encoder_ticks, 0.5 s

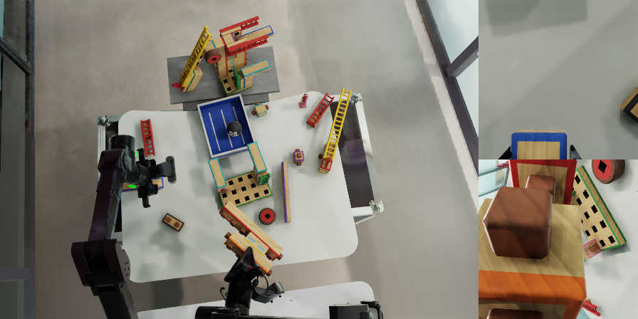R joints 80 113 85 -79 60 -138, 197 -1 205, 83 -27 -49, -33 48 -81, 32. L joints -2 129 107 -67 19 87, 439 231 91, -3 -31 -95, -100 -2 3, 31. Camera 150 25 1200, 29 -4 -96, -13 -99 0
2958,3331,3017,1153,2735,477,32,2024,3520,3262,1286,2259,3033,31

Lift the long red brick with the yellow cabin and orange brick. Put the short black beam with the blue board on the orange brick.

2958,3324,3013,1146,2766,476,16,1992,3446,3004,1271,2347,3483,15
